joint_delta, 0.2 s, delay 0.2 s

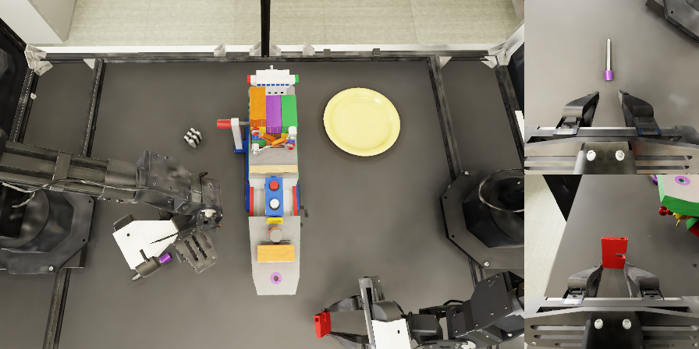R joints 45 13 49 -111 35 140, -193 -112 50, -3 80 -60, 99 9 7, 36. L joints -2 17 22 -14 79 152, -54 180 57, -24 44 -87, 84 54 4, 33. Camera -119 9 684, 32 0 -95, -1 -100 -1

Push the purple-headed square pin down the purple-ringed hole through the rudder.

R425680452200806767464 L500500500500500500499
